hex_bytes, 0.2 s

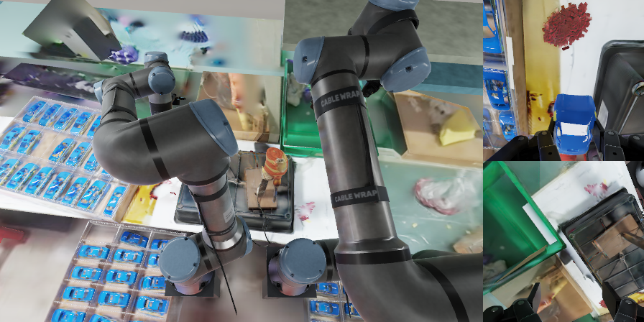R 225 552 529, -16 98 13, -63 0 -78, 76. L -290 824 565, -5 88 -48, 100 0 -10, 46. Camera 966, 0 86 51, 100 0 0

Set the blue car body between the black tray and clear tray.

8008008008008008002228038047FE7EF80C7FBEEC
